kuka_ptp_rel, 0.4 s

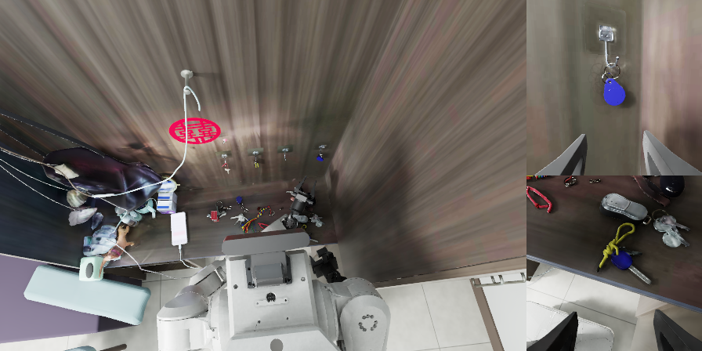R joints 57 0 -9 122 10 -14 25, 208 -232 100, 71 23 -66, 31 -95 0, 59. L joints 13 8 -62 -79 8 -26 -28, 511 -230 247, 81 -51 27, -53 -85 0, 44. Camera 35 7 1520, 38 -3 -93, -10 -99 -1

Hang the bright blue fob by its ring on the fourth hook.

R: GRIP(59.7)
L: PTP_REL {A1 -0.45, A2 0.21, A3 0.12, A4 -0.06, A5 0.15, A6 -0.18, A7 -0.05}
L: GRIP(45.3)
